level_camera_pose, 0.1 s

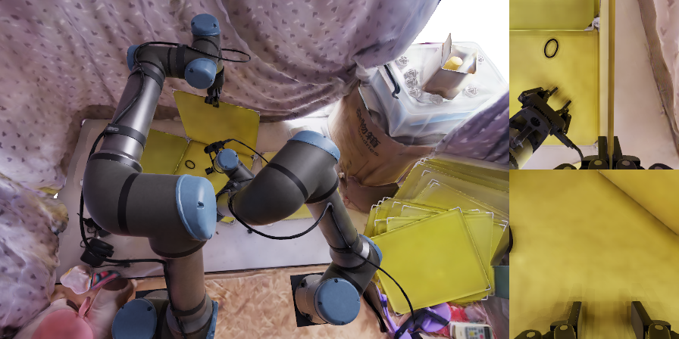R -114 1071 505, -19 92 35, 88 0 48, 46. L -106 757 620, -1 100 0, 26 0 96, 5. Camera 1098, 5 91 42, 100 -5 0
R471768376481592535588500548046 L474689405499600500526500596005

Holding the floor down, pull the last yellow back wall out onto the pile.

R472768376481592535588500548046 L474689405499600500526501596000
